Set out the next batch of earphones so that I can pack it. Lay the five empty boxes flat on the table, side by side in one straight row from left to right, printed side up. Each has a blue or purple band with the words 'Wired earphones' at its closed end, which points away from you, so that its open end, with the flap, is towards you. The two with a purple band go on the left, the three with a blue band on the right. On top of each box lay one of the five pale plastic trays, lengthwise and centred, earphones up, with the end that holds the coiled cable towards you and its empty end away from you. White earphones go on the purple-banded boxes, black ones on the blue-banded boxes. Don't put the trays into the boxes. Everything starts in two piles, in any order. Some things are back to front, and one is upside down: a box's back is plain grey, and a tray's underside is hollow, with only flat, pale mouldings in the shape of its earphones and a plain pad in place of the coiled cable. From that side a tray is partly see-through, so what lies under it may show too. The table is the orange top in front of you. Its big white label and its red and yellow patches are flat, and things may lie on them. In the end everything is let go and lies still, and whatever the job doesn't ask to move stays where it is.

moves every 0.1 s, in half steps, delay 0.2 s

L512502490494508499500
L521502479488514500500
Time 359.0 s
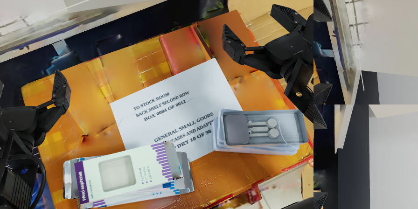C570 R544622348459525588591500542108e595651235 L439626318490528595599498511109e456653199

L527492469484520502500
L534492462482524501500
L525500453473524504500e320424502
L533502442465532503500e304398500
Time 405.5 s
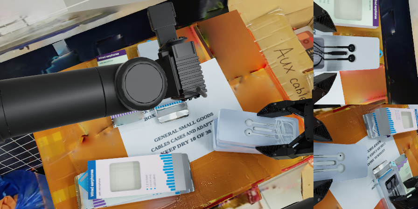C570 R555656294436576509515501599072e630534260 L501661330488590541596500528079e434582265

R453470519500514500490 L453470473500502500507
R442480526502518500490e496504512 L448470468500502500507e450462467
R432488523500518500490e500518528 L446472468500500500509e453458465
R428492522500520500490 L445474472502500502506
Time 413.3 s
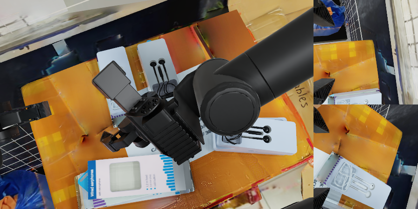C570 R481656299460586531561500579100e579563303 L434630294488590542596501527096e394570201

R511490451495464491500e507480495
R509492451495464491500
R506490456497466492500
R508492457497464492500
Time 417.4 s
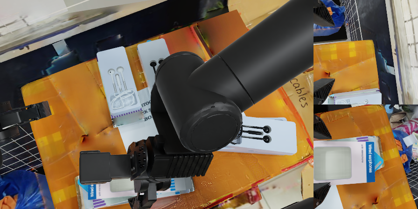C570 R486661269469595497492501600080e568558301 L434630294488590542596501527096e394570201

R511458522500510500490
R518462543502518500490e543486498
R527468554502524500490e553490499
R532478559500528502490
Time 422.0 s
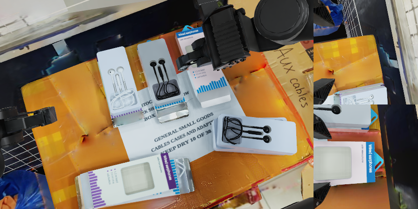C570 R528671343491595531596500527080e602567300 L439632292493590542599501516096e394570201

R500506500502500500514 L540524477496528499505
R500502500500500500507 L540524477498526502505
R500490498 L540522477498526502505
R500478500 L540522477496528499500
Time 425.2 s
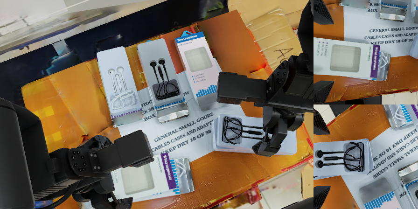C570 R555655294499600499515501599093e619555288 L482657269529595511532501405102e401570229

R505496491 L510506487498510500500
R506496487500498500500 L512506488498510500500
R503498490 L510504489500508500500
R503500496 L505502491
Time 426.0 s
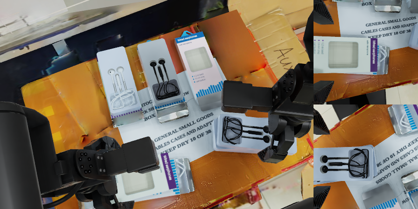C570 R557655292500600499513501599094e620553286 L484658268530595509525501403102e401570230

L503502494
L503502494
L503502496
L503502496
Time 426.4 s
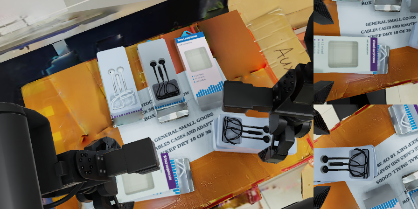C570 R557655292500600499513501599094e620552286 L484658268530595508524501403102e401571230

L503500496
L503500496
L503500496
L503500496
L503500496
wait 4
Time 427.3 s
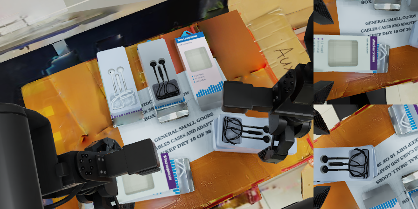C570 R557655292500600499513501599094e619552286 L484658267530595508524501403102e401571231

R500520502 L504520501
R499540504 L508538501
R505548497 L508546497
R505546497 L508544503
R503532496498500500475 L503532505498498502474
R503520496498500500475 L499520504498498502474
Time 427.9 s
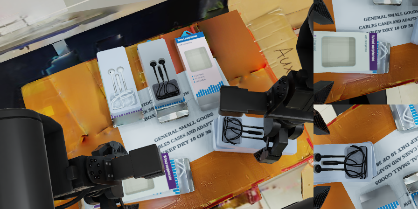C570 R556663293499600500513500599094e619555288 L487666267530595508523501403102e402574233

R500508498500502500460 L497508504500498500460
R500504498500502500460 L497504506500498500460
R500502498498500500460 L497502504500498500460
R500502498498500500460 L497502504500500500460
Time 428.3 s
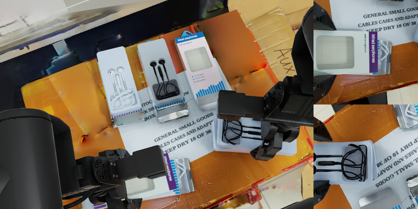C570 R557665293499600500513500599072e618557289 L487668267530595508523501403080e403576235

R500502498500500500460 L497502504500500500460
R500500498 L495500503
R500498498 L495500503
R500488500 L495488503
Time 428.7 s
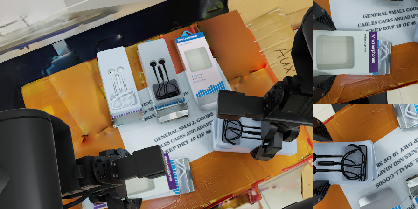C570 R557665293499600500513500599072e618557289 L487668267530595507523501403080e403576235

R502476500 L495476503
R497468510500494500490 L492462511500492500490
R490464517500488500490 L489454519502488500490
R481472532502480500490 L478454537504478503490
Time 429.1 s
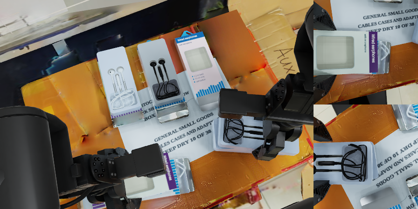C570 R557661292500600498511502599072e618555288 L487664267530595507524499403080e403574234

R478480539502472500490e483482504 L471458548502470502490e497488492
R476490541502466500490e483484506 L465466558502468500490e495494491
R476494543502464500490 L465472560502466498490
R476500539500464500490 L461478557502464500490
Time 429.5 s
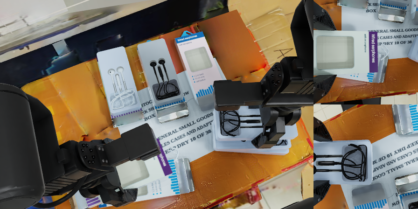C570 R553657300500600500491500600072e616552289 L483656274528595512541500409080e402570233

R476504537500464500490 L461482559502462502490
R481504534498464498490 L461488557500462500490
R480504538498464498490 L461492557500464500490
R482504542500464500490 L460496555500464500490
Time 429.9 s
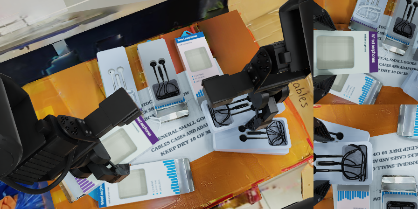C570 R547657308500600499464501593072e613551290 L476653284524595519562500422080e402569232

R484504540500464500490 L462498555502464500490
R484504540500466498490 L462502553502464500490
R482506542500466498490 L463504549500464500490
R482506540500464500490 L465506549500464500490
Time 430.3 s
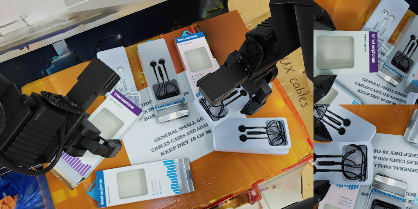C570 R542657316500600499440501580072e610549290 L469652294518595525580501440080e402568232

R484508538500466500490 L465508549500464500490
R485508536500466500490 L465512546500464500490
R483508536500464500490 L465514544500466500490
R483510536500466500490 L468518540498466500490
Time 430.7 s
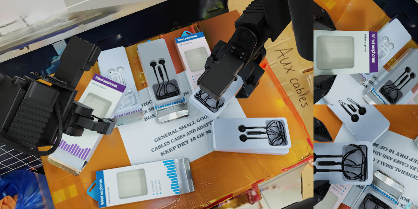C570 R538658324500600500420500560072e607549293 L463653303511595529592501462080e403569233

R485510536500466500490 L468518538498464500490e503524510
R485508532500464500490 L469520536498464500490e503526510
R483508532500464500490 L473522534500464500490
R481508532500466500490 L475520535500464500490
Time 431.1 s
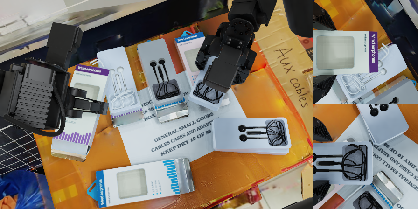C570 R535660331500600500407500536072e602552296 L457657311504595530599500486080e404571236

R481508532500466500490 L476524529498466500490
R484508528500464500490 L474524527500468500490
R486508524500468500490 L479522521500470500490
R490506517500480500490 L484516514498480500490
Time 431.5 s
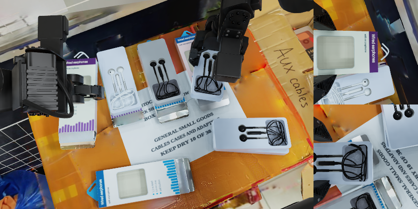C570 R532661337501600500400501509071e595555299 L453660317497595531599500510080e405575238

R490504515500482502490 L488514510500486500490
R490504513500480502490 L486514512500486500490
R490504513502480500490 L488514510498488500490
R491504509500486500490 L489510508500490502490
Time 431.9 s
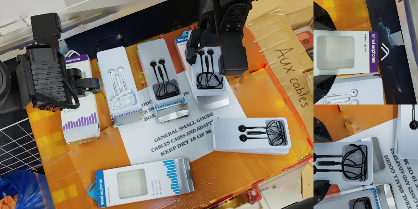C570 R530662340501600500400501493071e590557301 L452663319493595530598500522080e405576239

R493504509500484502490 L489510508500494502490
R492504511500478502490 L491514507500496500490
R491504509500476500490 L488514510e502516502
R493502507500488500490 L489510506
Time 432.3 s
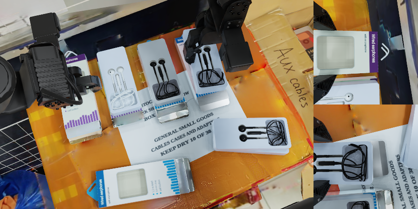C570 R529662341500600500402500478071e586559302 L451665321492595530597500526080e406578240

R495502503 L491504505
L492500503
L492500503
L492500503
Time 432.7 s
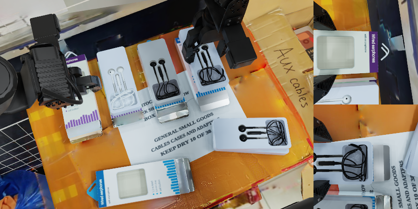C570 R529663342501600501404501473071e584560302 L450666321492595529596500526080e406579240

L493500503
L493500503
L493500503
L493500503
L493500503
L495500503
L495500503
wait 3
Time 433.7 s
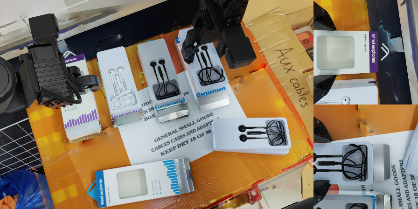C570 R528663342500600500404501473071e583561302 L449666321491595530596500527080e406580240

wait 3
R500512500 L500516500
R500524500498500500490 L500532502
R502528500 L500540498
R502526500 L498538498
R502518500500500500514 L498524498500498500514
R504510501500500500507 L500514498500498500507
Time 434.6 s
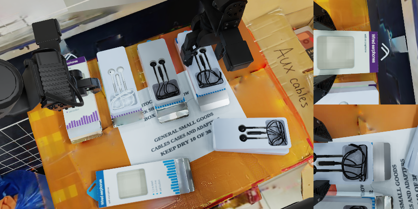C570 R528667342500600499404500473071e582563303 L449672322491595530596500527080e407582241

R504500501500500500505 L503502496498500500506
R504494503 L503496496
R504484503 L500482498
R504474503 L498470502
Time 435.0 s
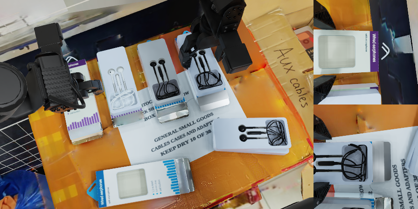C570 R528668342500600499404499473078e582563303 L450674321491595529596500527087e407582241

R502468498498504498500 L498454498
R501468490494506497500 L499444490502502500500
R499476480488512496500 L495438479502508500500e479486467
R496482471485516494500 L488436468502510500500e476486458
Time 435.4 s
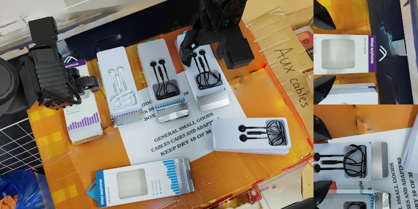C570 R528662340500600496403499475078e582561303 L448666321490595529596501528087e405580239

R499490482491510495500 L493456477502506498500
R497494479489512494507 L494458473502508498510
R495494467483518491507 L488452460502512500510
R496498469485516492505 L485452463502510500508
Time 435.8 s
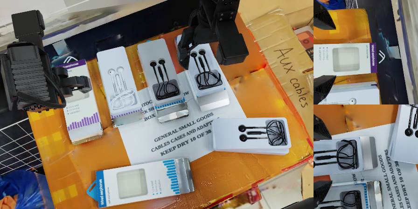C570 R526659335502599486401500485079e580561303 L446657315492595530597501523089e402577232

R497500465483518490505 L485450463502510500506
R492498458479522489500 L484446457502512500500
R493500467485514492500 L486456468502510500500
R493502465485516490505 L486456468502512500500
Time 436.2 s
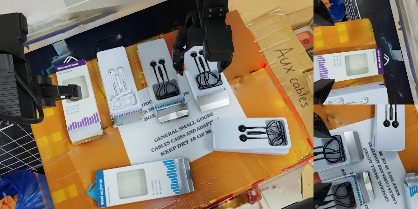C570 R524658327505596472400505499086e578561303 L441647307494595531599501516098e398574223

R489498452480524487500 L486448460502514498500
R495500465485514490500 L490460474504508499500
R495502467487516490505 L492466475502508500500
R486500454482526485500 L491460464500512500500
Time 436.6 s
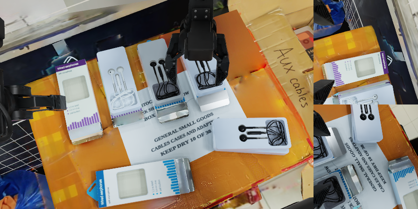C570 R521657319507592460401512510090e576561303 L437638301496594533600501509099e396572215

R484498443480528483507 L486454468504510501500
R482498443482528483505 L488460472504508501500
R482498443484528482507 L497478481
R480500443486528482505e498492498 L501490494
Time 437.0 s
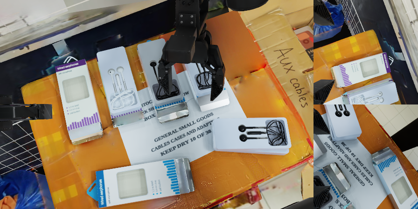C570 R517657309506584447407525528096e575560302 L434631295498594533600501503099e395571210

R478500442490530482505e502490498 L505498497
R472498439490532484500 L505498497
R472498439494532483500 L505498497
R474500442498532484500 L505498497
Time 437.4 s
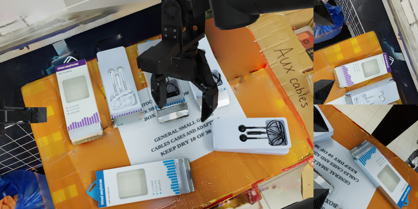C570 R512657297503579438420539546101e573557302 L434630294498594534600501502099e395571208

R476500444504532486500 L505498497
R475502448508532487500 L505498497
R475502450510532487500e505480493
R477502452514532490500e507486495
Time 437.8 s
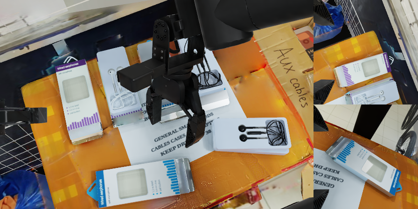C570 R505658286495580440439545565102e572552300 L434630294499594534600501502099e395571208

R475502452515532496500
R478502456517530496500
R479502463519530497500
R479504465521528497500
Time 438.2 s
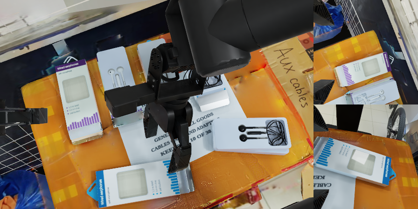C570 R500660277485586452461540583102e572548298 L435630294499594534600501502099e395571208

R482506467522526499500e502500500
R484506471522522503500e503508505
R491502477510512503500
R493504481510506503500
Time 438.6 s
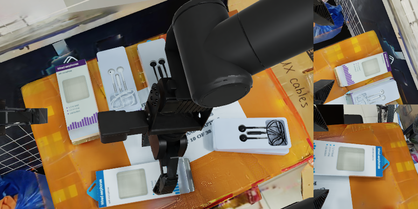C570 R495661272476593471480524595102e571546297 L435630294499594534600501502099e395571208

R488506488516508504500
R492506483516506502500
R495504489510502501500e497514506
R494504489512500504500e499518508
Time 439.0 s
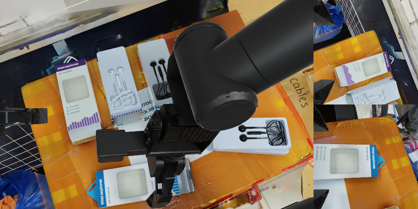C570 R492663269473594482485514598102e570547298 L435630294499594534600501502099e395570208

R491506491516500504500 Le502488500
R492506485516498504500 Le502488500
R494506487514500504500
R499504490e497516506
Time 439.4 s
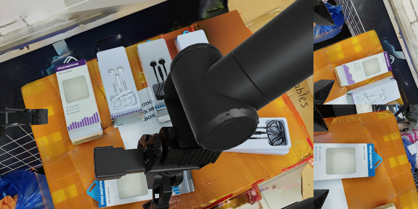C570 R490663268470595493486503599102e568549298 L435630293499594534600501502099e395570208

R501502494e505516507
hold
hold
hold
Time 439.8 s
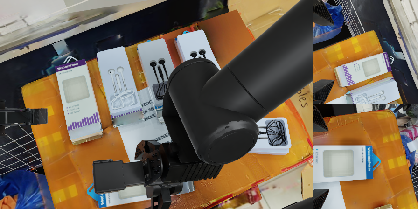C570 R490664266469595495486501599102e567551299 L435630294499594534600501502099e395569208

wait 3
R498520500
R494538501
R497548495
R495546495e490554515
R497532495498498498474e498550514
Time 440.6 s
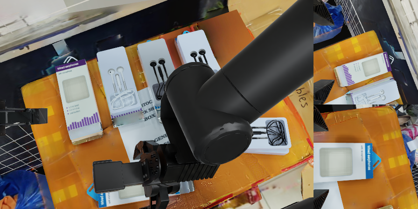C570 R489669267469595496486500599102e565555300 L435630294499594534600501502099e395569208

R497518493496498499474
R496506497498500502460
R500502498500502500460
R500500498500500500460
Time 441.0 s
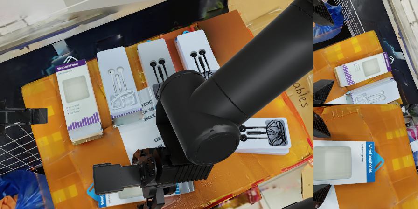C570 R488674267469595495485501599080e564561302 L435630294499594534600501502099e395569208

R501500496500500500460
R500500498500500500460
hold
R501498496
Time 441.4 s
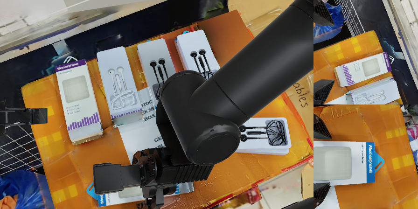C570 R488674267469595495485500599080e565561302 L435630294499594534600501502099e395569208

R500486498
R500474498e516502502
R506460511500504500490e532496505
R514454516498510502490
R527452538500518502490
